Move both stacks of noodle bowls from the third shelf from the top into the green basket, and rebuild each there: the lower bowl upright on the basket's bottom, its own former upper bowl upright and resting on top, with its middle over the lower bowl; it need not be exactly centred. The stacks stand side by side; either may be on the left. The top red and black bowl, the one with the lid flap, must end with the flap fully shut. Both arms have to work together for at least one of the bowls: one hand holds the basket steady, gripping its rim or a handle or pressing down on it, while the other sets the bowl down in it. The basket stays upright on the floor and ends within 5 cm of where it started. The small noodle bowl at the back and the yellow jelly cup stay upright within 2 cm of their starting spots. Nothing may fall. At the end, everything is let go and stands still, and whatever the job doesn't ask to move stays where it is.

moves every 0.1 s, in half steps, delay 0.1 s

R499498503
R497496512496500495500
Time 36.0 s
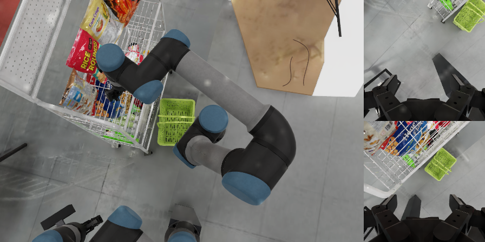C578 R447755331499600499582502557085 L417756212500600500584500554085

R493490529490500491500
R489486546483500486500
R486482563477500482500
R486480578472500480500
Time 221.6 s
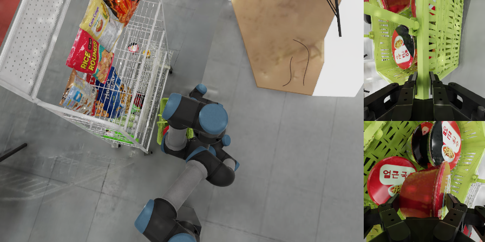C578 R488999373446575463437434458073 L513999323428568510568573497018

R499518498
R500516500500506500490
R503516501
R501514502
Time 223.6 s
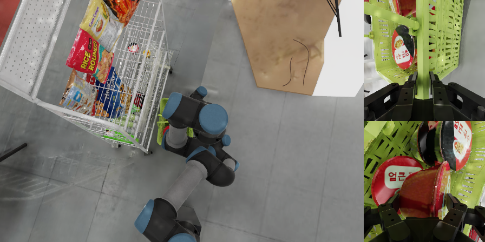C578 R489999374444576466435434462073 L513999323428568510568573497018

R501506502
hold
hold
hold
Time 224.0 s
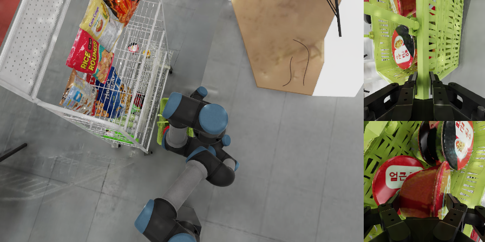C578 R489999374444576466434435462073 L513999323428568510568573497018

hold
R494500496503502501514
R486500493503502501512
R489484496500502504512
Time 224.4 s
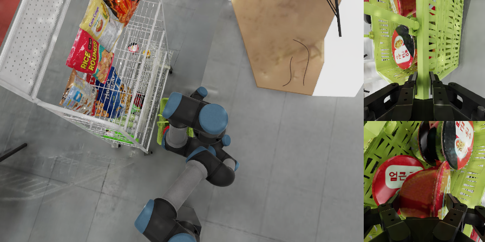C578 R488999373443576468434435462081 L513999323428568510568573497018

R498466501498500505500
R506452504496500506500
R506452504496500506500
R504452505496500506500
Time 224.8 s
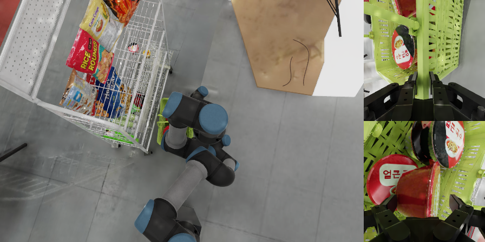C578 R488999374440573466437432464085 L513999323428568510568573497018

R504452505497500508500
R503450503496500506500
R506450504496500506500
R503468501
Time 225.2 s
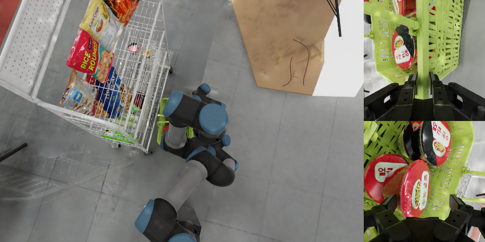C578 R489999375438570465439428466085 L513999323428568510568573497018

R502486499
R498500496
R498500496
R498500496
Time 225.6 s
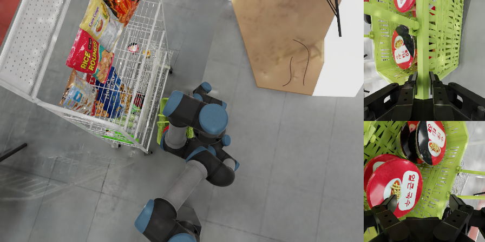C578 R489997376437569464440428466085 L513999323428568510568573497018

R498500496
R498500496
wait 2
R498484510500496500500
R488442538501488502500
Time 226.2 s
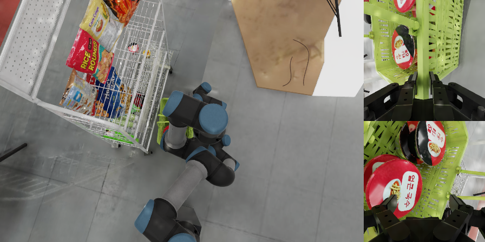C578 R489995376437569463441427465085 L513999323428568510568573497018

R470386572501478502500
R446340591499472503500
R427322582498470501500
R422336560500472500500
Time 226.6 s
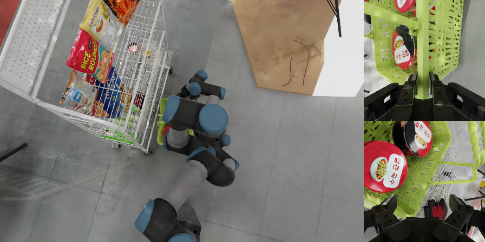C578 R481972389442567454447426458085 L513999323428568510568573497018

R441384534502480499500
R470444515502492499500
R492484506
R498498505
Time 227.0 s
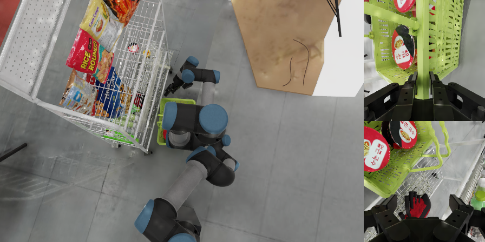C578 R473958393447568450450427454085 L513999323428568510568573497018

R500498504
hold
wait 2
L500500500500500500540
L500500500500500500540
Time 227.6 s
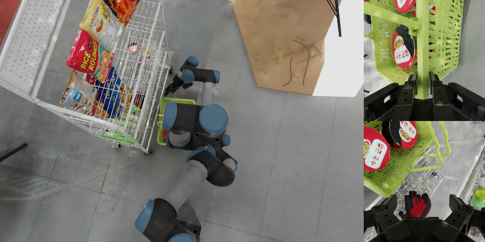C578 R473957393447568450450427454085 L513999323428568510568573497023

L500500500500500500540
L499500498500500500540
L499500498500500500530
L500500500500500500518
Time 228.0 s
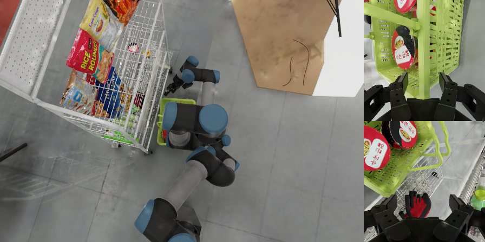C578 R473957393447568450450427454085 L513999323428568510568573497063

L498500501500500500507
hold
L497502497
L497502497
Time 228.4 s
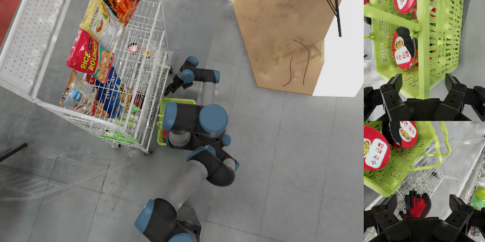C578 R473957393447568450450427453085 L513999323428568511569573497070

L497502497
L496502495
L496502495
L496502495
L496502495
L496502495
L497502497
hold
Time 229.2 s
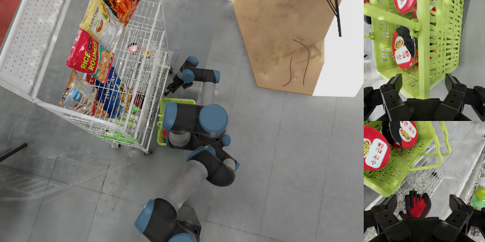C578 R473957393447568450450427453085 L513999323428568511568573497070

L515492495499502503500
L558468488498504510500
L609438474495508519500
L641414463498510525500
L635412459500512524500
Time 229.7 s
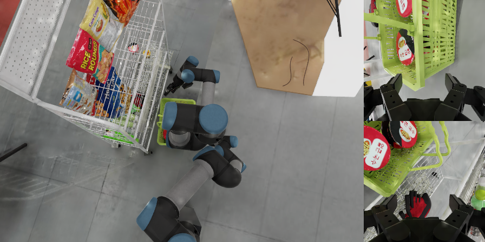C578 R473957393447568450450427453085 L532993318421559513559580492070

L597432467501508517500
L546466485501504508500
L511490495
hold
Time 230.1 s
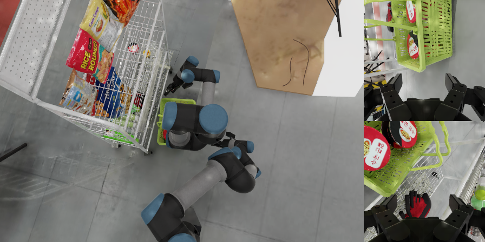C578 R473957393447568450450427453085 L541987315418555516554584491070

hold
hold
hold
hold
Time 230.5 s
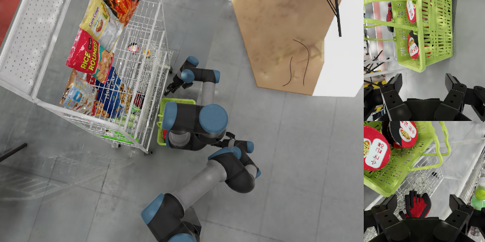C578 R473957393447568450450427453085 L541987315418555516554584491070

hold
hold
hold
hold
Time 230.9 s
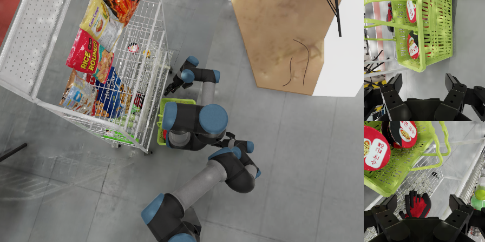C578 R473957393447568450450427453085 L541987315418555516554584491070

hold
hold
hold
hold
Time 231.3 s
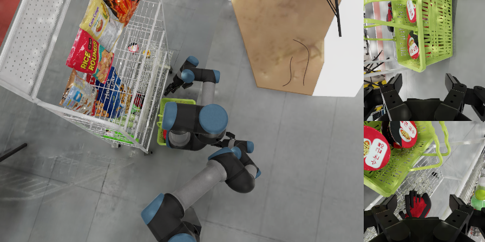C578 R473957393447568450450427453085 L541987315418555516554584491070

done
